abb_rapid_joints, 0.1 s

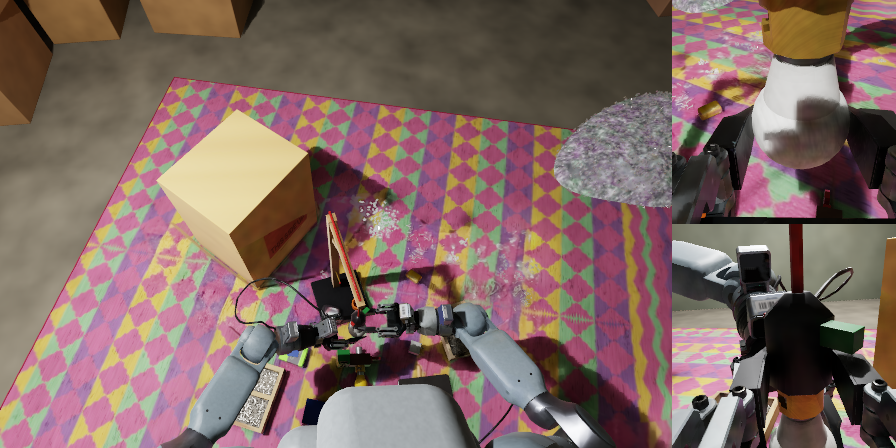R joints -52 51 -8 82 39 21 -63, 367 3 340, 5 100 0, 100 -5 1, 38. L joints 62 -54 -1 -92 -16 -3 50, 369 -8 254, 20 -92 -35, -98 -21 -1, 52. Camera 42 43 1476, 48 0 -88, -3 -100 -2
T_ROB_R: MoveAbsJ [-51.7,51.1,-7.8,82.3,39.3,20.8,-63.4], vmax, fine, tool0;
T_ROB_R: g_MoveTo 38.0;
T_ROB_L: MoveAbsJ [62.2,-53.7,-1.1,-92.5,-15.5,-3.0,49.5], vmax, fine, tool0;
T_ROB_L: g_MoveTo 51.7;

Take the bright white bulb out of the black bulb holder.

T_ROB_R: MoveAbsJ [-51.7,51.0,-7.8,82.2,39.2,20.6,-63.3], vmax, fine, tool0;
T_ROB_R: g_MoveTo 0.0;
T_ROB_L: MoveAbsJ [62.0,-54.2,-0.8,-91.5,-15.8,-3.0,49.5], vmax, fine, tool0;
T_ROB_L: g_MoveTo 10.7;
